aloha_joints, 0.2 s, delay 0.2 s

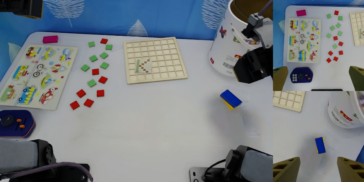R joints -21 66 59 -65 -15 -41, 236 -275 163, 38 14 -92, 38 -92 1, 56. L joints 12 76 97 -85 6 12, 269 271 300, 45 0 -89, -1 -100 -1, 94. Camera -81 -12 539, 55 4 -83, 4 -100 -3
[0.216, 1.334, 1.692, -1.478, 0.105, 0.207, 1.00, -0.373, 1.152, 1.025, -1.131, -0.266, -0.722, 0.60]

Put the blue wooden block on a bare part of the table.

[0.216, 1.334, 1.692, -1.478, 0.105, 0.207, 1.00, -0.419, 1.262, 0.876, -0.959, -0.341, -0.969, 0.60]
